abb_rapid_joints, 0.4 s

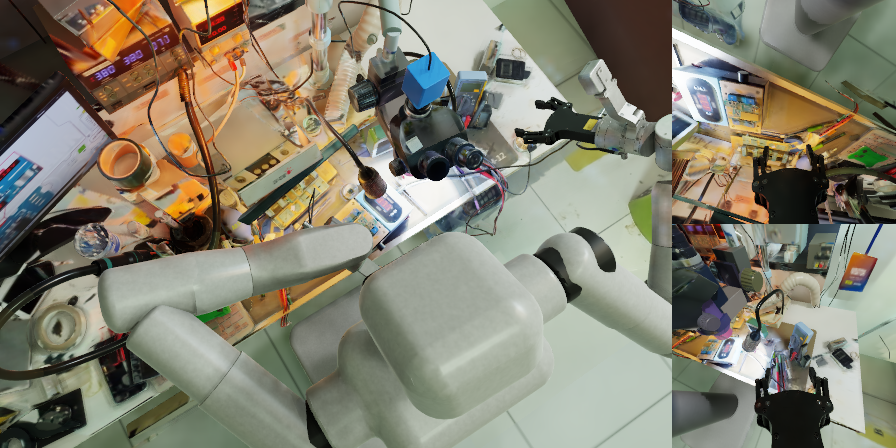R joints -53 30 76 -126 31 46 68, 252 -440 232, 74 31 -60, 36 -93 -3, 70. L joints -104 20 110 -127 2 44 -73, 287 37 106, 28 3 -96, -43 90 -10, 69. Camera 75 125 1131, 21 -13 -97, -52 -85 0
T_ROB_R: MoveAbsJ [-52.6,29.6,76.0,-126.0,31.4,45.8,67.8], vmax, fine, tool0;
T_ROB_R: g_MoveTo 70.0;
T_ROB_L: MoveAbsJ [-103.7,20.1,110.0,-126.6,1.9,43.7,-72.6], vmax, fine, tool0;
T_ROB_L: g_MoveTo 69.5;

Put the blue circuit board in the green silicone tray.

T_ROB_L: MoveAbsJ [-102.9,3.8,110.3,-115.9,0.8,43.0,-74.0], vmax, fine, tool0;
T_ROB_L: g_MoveTo 69.7;
